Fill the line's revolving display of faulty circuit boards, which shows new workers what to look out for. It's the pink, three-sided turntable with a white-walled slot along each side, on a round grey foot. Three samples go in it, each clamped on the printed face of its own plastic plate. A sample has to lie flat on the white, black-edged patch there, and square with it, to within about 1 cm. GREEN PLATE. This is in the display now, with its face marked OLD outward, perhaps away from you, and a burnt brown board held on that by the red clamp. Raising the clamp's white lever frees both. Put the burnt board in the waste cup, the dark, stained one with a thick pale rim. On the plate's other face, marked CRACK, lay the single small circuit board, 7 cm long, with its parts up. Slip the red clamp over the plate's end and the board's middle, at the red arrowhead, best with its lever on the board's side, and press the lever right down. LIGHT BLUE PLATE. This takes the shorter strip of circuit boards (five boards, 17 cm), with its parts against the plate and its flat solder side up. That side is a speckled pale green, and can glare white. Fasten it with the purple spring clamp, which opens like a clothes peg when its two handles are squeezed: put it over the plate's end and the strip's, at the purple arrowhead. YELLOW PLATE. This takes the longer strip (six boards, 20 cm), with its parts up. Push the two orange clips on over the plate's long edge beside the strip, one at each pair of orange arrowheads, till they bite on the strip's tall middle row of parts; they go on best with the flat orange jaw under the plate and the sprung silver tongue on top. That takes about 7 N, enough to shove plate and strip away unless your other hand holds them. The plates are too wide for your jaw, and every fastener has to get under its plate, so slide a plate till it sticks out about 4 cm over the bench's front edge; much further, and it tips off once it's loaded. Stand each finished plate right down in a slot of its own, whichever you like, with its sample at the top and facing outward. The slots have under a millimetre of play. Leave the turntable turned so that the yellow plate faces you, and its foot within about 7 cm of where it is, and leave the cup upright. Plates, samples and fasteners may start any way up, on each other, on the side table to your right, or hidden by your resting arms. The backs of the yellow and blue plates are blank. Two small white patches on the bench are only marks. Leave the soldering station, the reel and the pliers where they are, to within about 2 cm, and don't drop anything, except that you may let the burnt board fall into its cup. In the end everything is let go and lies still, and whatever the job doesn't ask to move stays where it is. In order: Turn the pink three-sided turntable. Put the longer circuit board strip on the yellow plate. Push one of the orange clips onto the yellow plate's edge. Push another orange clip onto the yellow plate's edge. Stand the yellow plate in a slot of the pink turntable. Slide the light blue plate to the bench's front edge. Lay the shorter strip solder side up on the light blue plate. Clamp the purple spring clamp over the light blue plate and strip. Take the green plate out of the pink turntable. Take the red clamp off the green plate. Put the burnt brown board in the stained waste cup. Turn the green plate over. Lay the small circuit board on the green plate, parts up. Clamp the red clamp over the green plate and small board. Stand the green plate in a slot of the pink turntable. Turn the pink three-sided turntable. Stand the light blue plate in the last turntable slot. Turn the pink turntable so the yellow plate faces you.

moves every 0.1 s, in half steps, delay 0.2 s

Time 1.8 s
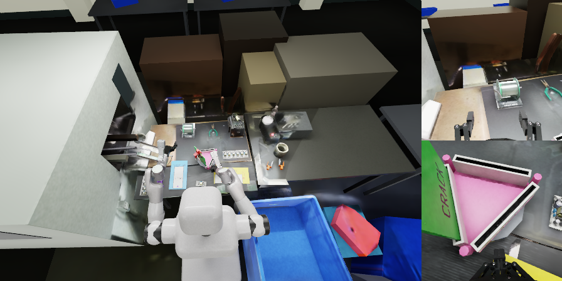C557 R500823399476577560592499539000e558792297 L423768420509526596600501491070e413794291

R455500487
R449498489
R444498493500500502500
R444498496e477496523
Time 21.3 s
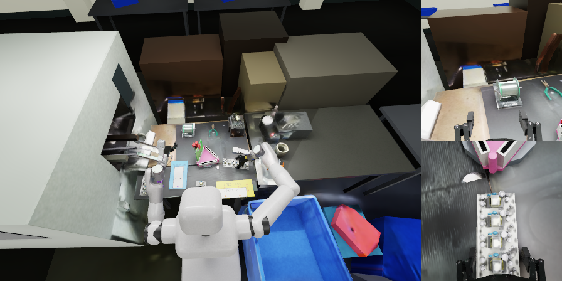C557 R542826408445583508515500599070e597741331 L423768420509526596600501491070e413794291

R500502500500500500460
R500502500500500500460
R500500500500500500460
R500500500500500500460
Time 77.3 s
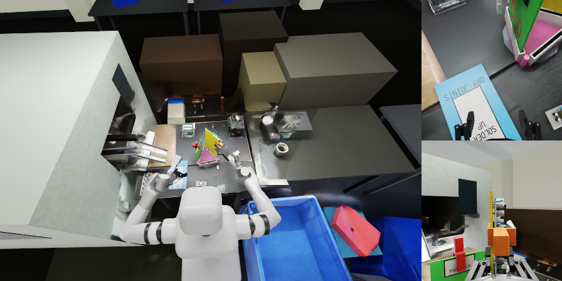C557 R505772420435470569573499568024e580782303 L441809383527576559591500459070e382778282

R502516500
R500516502
R498518504498500498490
R496520506496500496490
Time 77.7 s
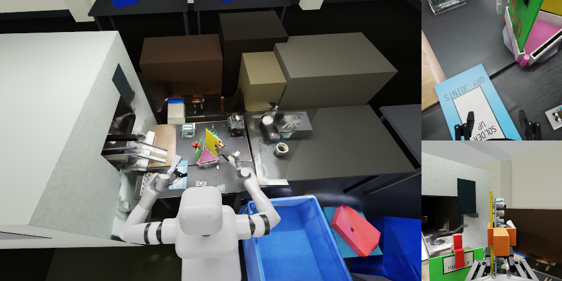C557 R505774420435469570573499568024e580783303 L441809383527576559591500459070e382778282

R496518506494500496490
R496514506
R496516504
R496518504498500498490
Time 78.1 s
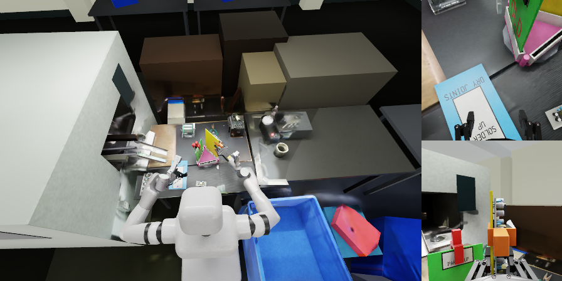C557 R505777421434472570573500568024e579783303 L441809383527576559591500459070e382778282

R496514502
R498512502
R498514500
R500512500
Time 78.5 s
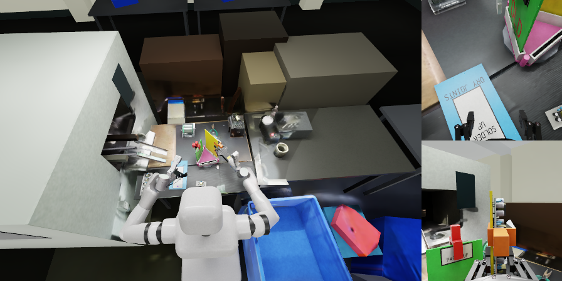C557 R504779422434473570573500568024e578783304 L441809383527576559591500459070e382778282

R500514500
R498516502
R498514502
R498510500
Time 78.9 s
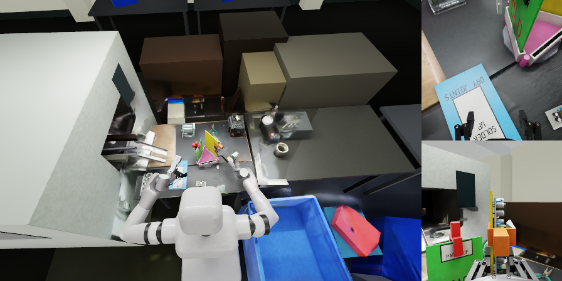C557 R504781422434473570573499568024e578784304 L441809383527576559591500459070e382778282

R500510500
R500510500
R500510498
R500510498
R500510500
R500510500
R500510500
R500508500498500498527
R500508500498500498527
R500506498498500498523
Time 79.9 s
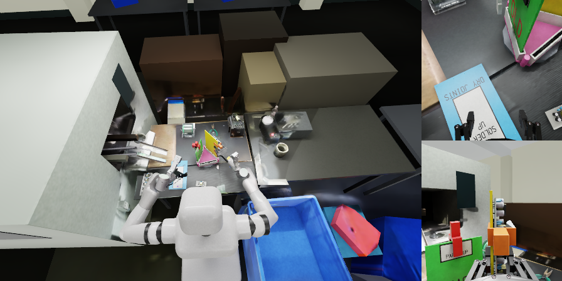C557 R504781422434473570573499568026e577784304 L441809383527576559591500459070e382778282

R502498500500500500506
R502496500
R502496500
R502496500
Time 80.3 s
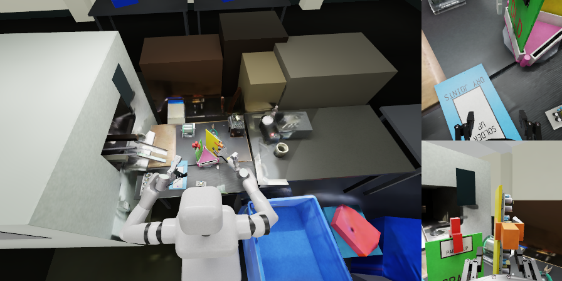C557 R504783422434474570573499568049e577784304 L441809383527576559591500459070e382778282

hold
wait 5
R517506483 L489520543498484502500
R532514466 L479540587494466504500
R541522456 L484542599488460499500e569532588
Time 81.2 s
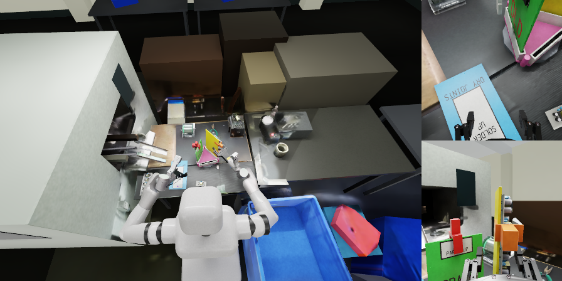C557 R505782421434473570573499568049e579783302 L438810386523577560593501463070e386780285

R541524452 L482532595486460497500
R526516470 L477524585486460499500
R509510489 L482522569484462501500
L492510540492478499500
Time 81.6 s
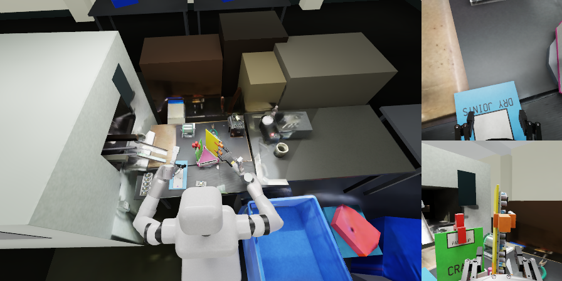C557 R512785413434474571573499568049e583783297 L433818404505583556600500492070e398785299

L507500516e503492518
Le488492505
hold
hold
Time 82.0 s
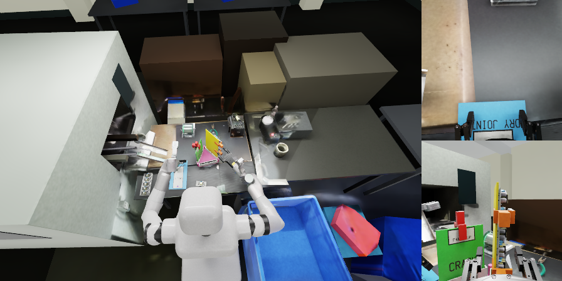C557 R512786413434474570573499568049e584782296 L432819410500585553600499501070e404786306

hold
L495516516
L494528532
L492526528
L493520522e470468524
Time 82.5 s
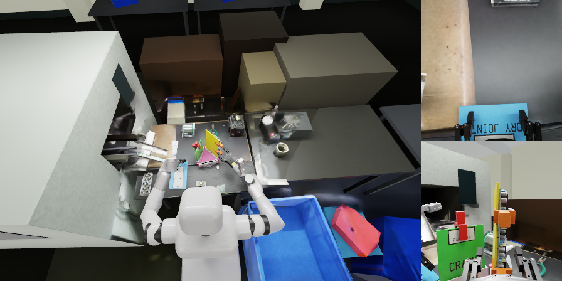C557 R512786413434474570573499568049e584782296 L432822413500585553600499501070e403784307

L495518520e466466524
L487516519
L495514516500500502500
L497512512
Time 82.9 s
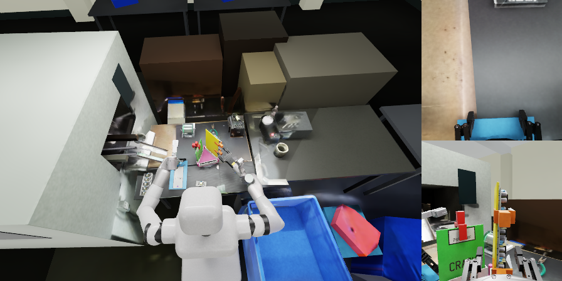C557 R512786413434474570573499568049e584782296 L431826417500585553600499501070e399780311

L501506508e485478515
L504508504e479478513
L492510503
L498516500
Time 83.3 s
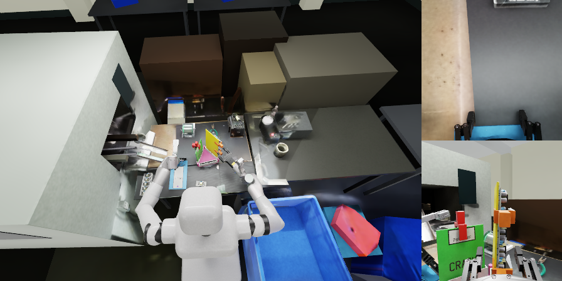C557 R512786413434474570573499568049e584782296 L430828418499585553600499502070e398777313

L498512500
L498512496
L498512494e492492503
L498512494e492492503
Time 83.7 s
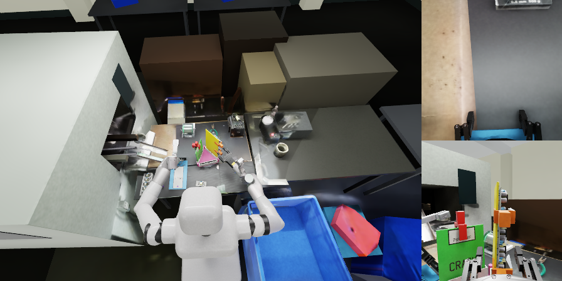C557 R512786413434474570573499568049e584782296 L430829419500584554600499502070e396776314

L496512494
L496512494
L497512492
L497512492
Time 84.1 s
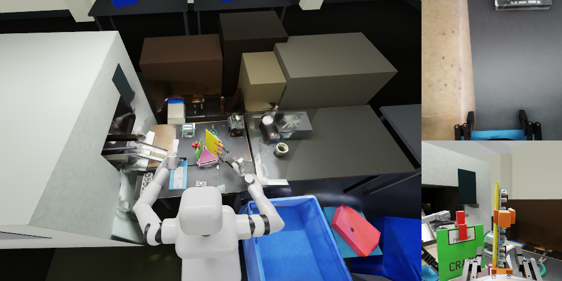C557 R512786413434474570573499568049e584782296 L430829419500584554600499502070e396775314

L499512492
L497514488496498502500
L497516484
L497518482
L497520480494500502500
L499520456494500502500e479498481
L500516434494502502500e468500464
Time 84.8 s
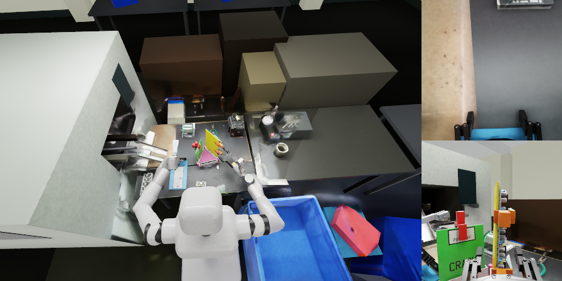C557 R512786413434474570573499568049e584782296 L430829418499584554600499503070e394775312

L501514426496504502500
L503514428
L503514450
L503518456
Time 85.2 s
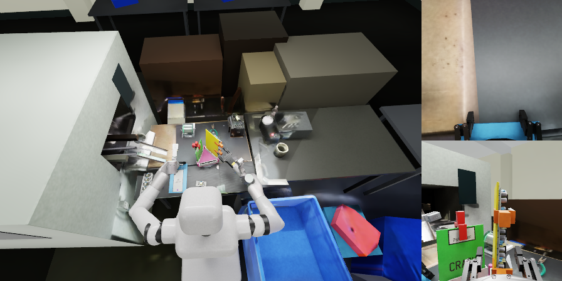C557 R512786413434474570573499568049e584782296 L430829407499584554600500503070e390776307

L503516454
L503512452
L503512450e482496475
L503516458
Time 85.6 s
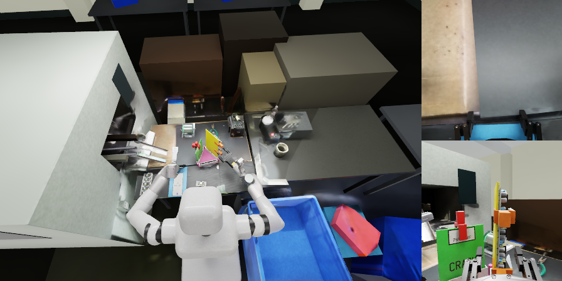C557 R512786413434474570573499568049e584782296 L431828402498584554600500503071e388776303

L502510472
L502508472
L502512474
L501510478
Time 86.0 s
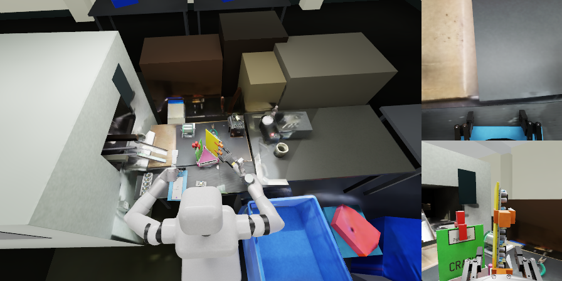C557 R512786413434474570573499568049e584782296 L431829397499585553600500502071e385776299

L502508476
L501508478
L501508486
L501510492
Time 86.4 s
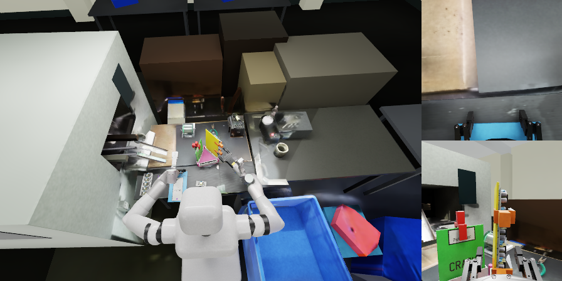C557 R512786413434474570573499568049e584782296 L431829394499585553600500502071e384775297

L501508492
L501508492
L500500500500500500500
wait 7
L499492512
L498484524
L501458520
L503436510
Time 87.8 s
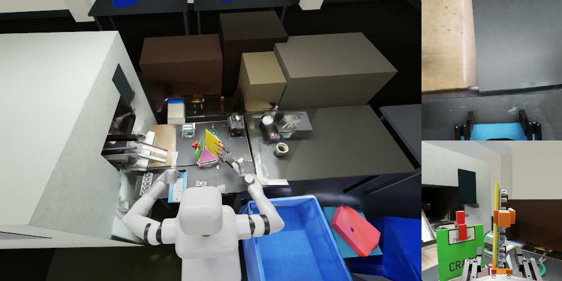C557 R512786413434474570573499568049e584782296 L431828395499585552600500502071e384775298

L504448494520512507466
L503470480537524514466
L505496450537530518476
L506498440537530520493
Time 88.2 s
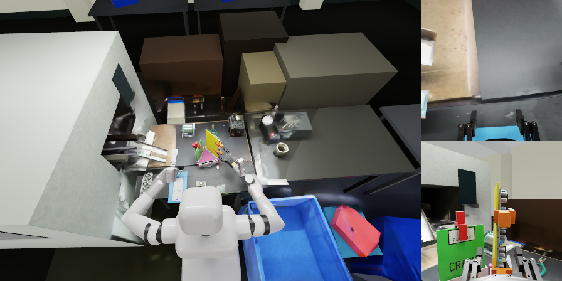C557 R512786413434474570573499568049e584782296 L431818395499577564600506495043e380772295

L506496430535530524500
L507496420532530528500
L508496410530530530500
L508498404528530530500
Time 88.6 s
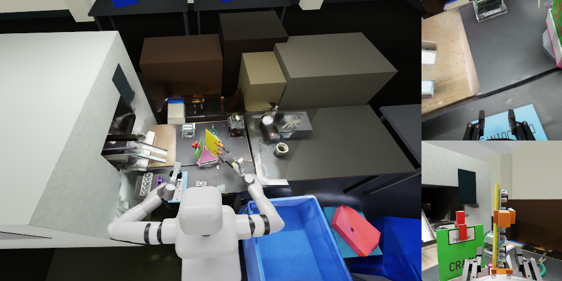C557 R512786413434474570573499568049e584782296 L431815384502556583594527479037e371763282

L506498398526528532500
L507498394526528534500
L507500390524528536500
L503504386522528537500
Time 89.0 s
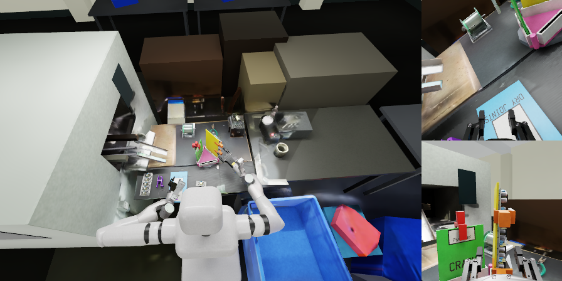C557 R512786413434474570573499568049e584782296 L433812366509536593579554471037e365752274

L499510388522530537500
L497516390522532539500
L492524399521530541500
L490530409523530542500
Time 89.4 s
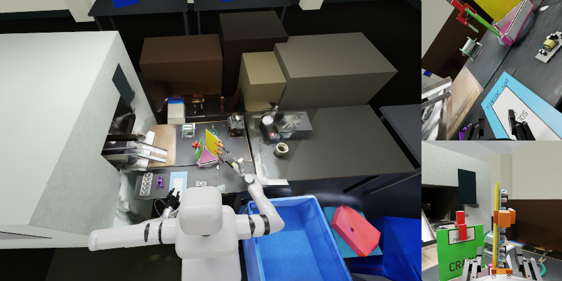C557 R512786413434474570573499568049e584782296 L433812345522522595553579469037e363745270

L486540429528530540500
L485548445530528540500
L486552467532524536500
L485552483530520530500e517548477
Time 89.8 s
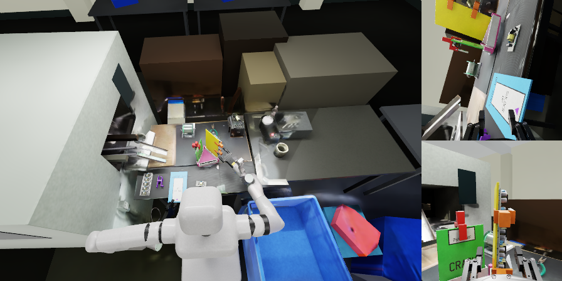C557 R512786413434474570573499568049e584782296 L432818331536513593525594477037e363745268

L486546497527516524500e522548475
L484544503525512520500
L492526503515506511500
L498508506
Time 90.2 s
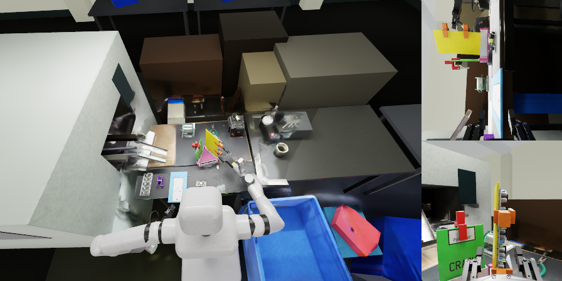C557 R512786413434474570573499568049e584782296 L428828327548502587501600497037e366753265

L504496504
L504494504
L504494504
L502496504
hold
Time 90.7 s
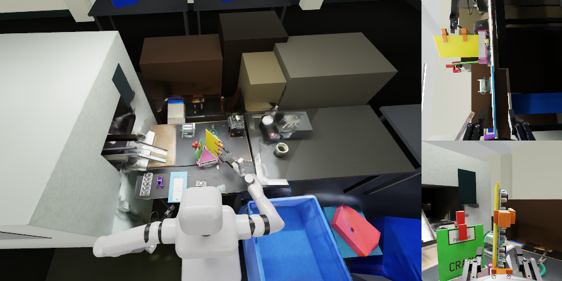C557 R512786413434474570573499568049e584782296 L428830327549501587500600500037e368756264

hold
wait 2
L511498519
L518498531
L518496535498500498500
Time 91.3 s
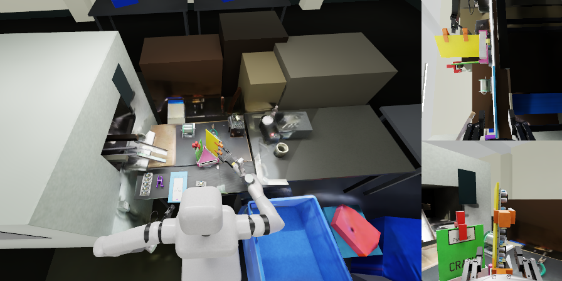C557 R512786413434474570573499568049e584782296 L429830329549501587500600500037e368756265

L509498521
L507500516
L507502516
L509500519e505508488
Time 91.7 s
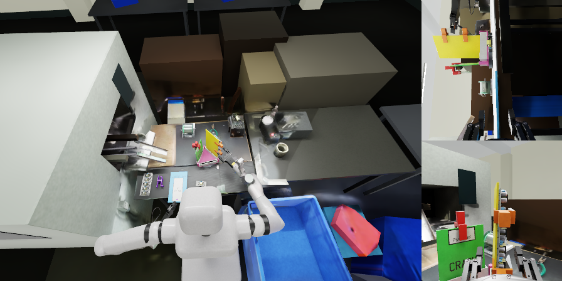C557 R512786413434474570573499568049e584782296 L431829334549501587500600499037e368757265

L509500517e505506486
L505502512
L507502510
L507502510
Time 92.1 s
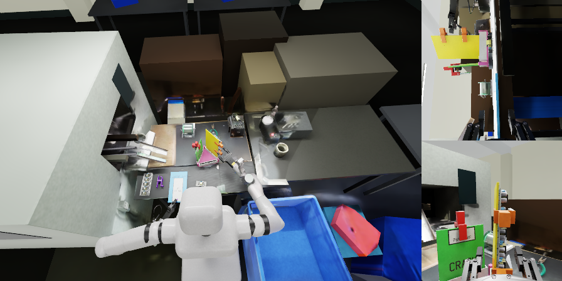C557 R512786413434474570573499568049e584782296 L433829337549501587500600499037e369758264

L505500510
L504500504500500500464
L502502502500500500464
L500502500500500500476
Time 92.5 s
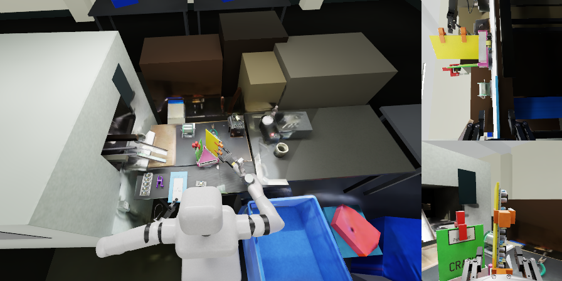C557 R512786413434474570573499568049e584782296 L434829339549500587501600499025e369759264

L498502500500500502495
hold
hold
hold
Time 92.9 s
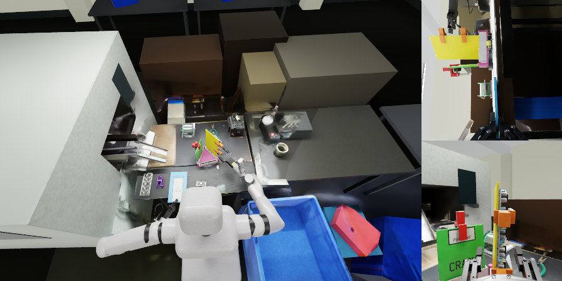C557 R512786413434474570573499568049e584782296 L434829339549500587500600499004e369759264

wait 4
R480508473513496479487 L500466500
R461514447529494458487 L500430500
R454518433533490452490 L526414506502508496497
R454518431535490454500 L551416511504516494497
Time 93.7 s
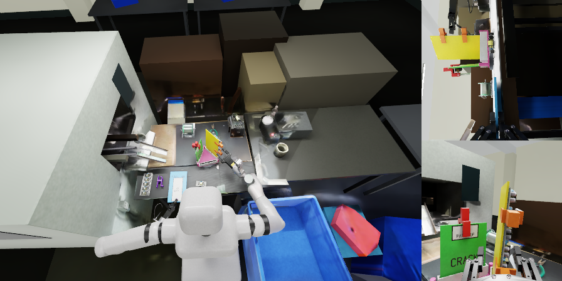C557 R508787408429477567570481569039e585781295 L434823339549501587499600499004e367755265

R454516431537488456500 L557410518504520496497
R452516431537486458500 L549406523502522500497
R452516433540484462500 L537416518502520502497
R452516431542484465500 L529428514502518502497
